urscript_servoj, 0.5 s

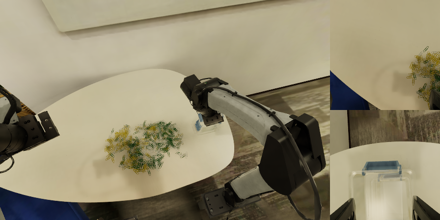R joints 12 91 68 -64 34 109, 296 -263 125, 16 -54 -83, -97 6 -23, 57. L joints 17 77 99 -84 0 0, 267 312 301, 44 14 -89, 29 -96 0, 98. Camera 12 27 701, 52 -14 -84, -27 -96 0
servoj([0.2146, 1.5818, 1.1830, -1.1228, 0.5971, 1.8974]) # right
rq_move(106) # right
servoj([0.3047, 1.3466, 1.7222, -1.4671, 0.0020, 0.0012]) # left
rq_move(1) # left

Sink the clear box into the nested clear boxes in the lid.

servoj([0.2572, 1.5763, 1.1442, -1.1074, 0.5873, 1.8759]) # right
rq_move(119) # right
rq_move(0) # left
